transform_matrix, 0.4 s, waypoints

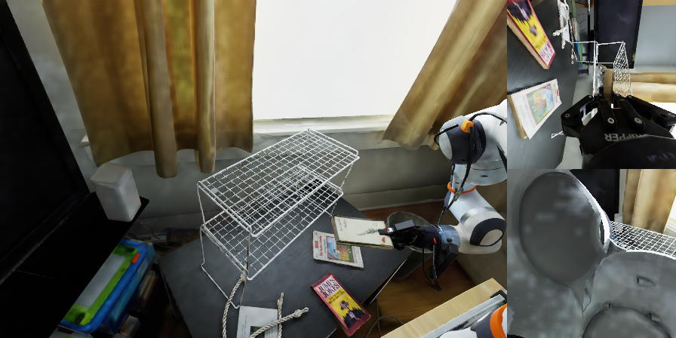R 353 -165 221, 44 90 -7, 4 6 100, 17. Camera 47 461 868, 72 -32 -62, -36 -93 7
matrix: -0.899 0.036 0.437 0.353 0.439 0.063 0.896 -0.165 0.005 0.997 -0.073 0.221; gripper: 0.017

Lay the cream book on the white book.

matrix: -0.902 0.108 0.418 0.374 0.432 0.210 0.877 -0.177 0.007 0.972 -0.236 0.156; gripper: 0.000
